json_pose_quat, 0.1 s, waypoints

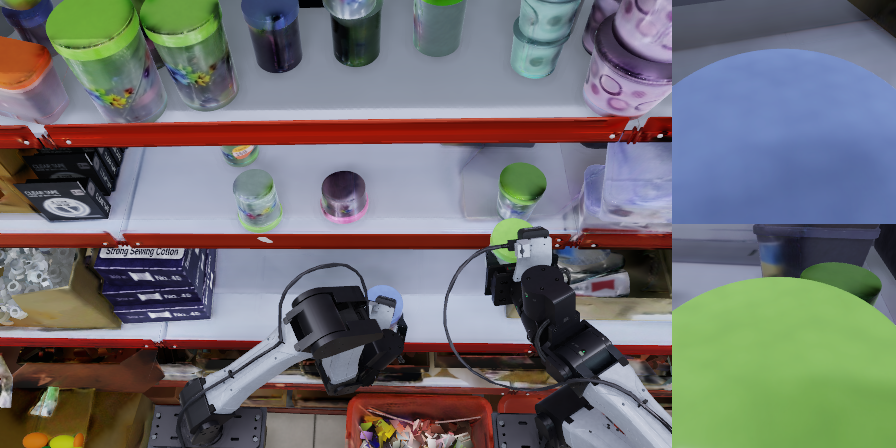R 255 -222 419, 93 14 -35, 15 -99 0, 68. L 281 -8 90, 87 -22 -44, -25 -97 -2, 81. Camera -250 -1 1339, 52 7 -85, 4 -100 -6
{"right": {"position": [0.255, -0.222, 0.419], "rotation": [0.044, -0.819, -0.064, -0.568], "gripper": 0.068}, "left": {"position": [0.281, -0.008, 0.090], "rotation": [0.060, 0.841, -0.113, 0.525], "gripper": 0.081}}

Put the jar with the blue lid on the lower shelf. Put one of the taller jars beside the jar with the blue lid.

{"right": {"rotation": [0.041, -0.819, -0.065, -0.569], "gripper": 0.062}, "left": {"position": [0.291, -0.006, 0.063], "rotation": [0.048, 0.840, -0.096, 0.532], "gripper": 0.074}}
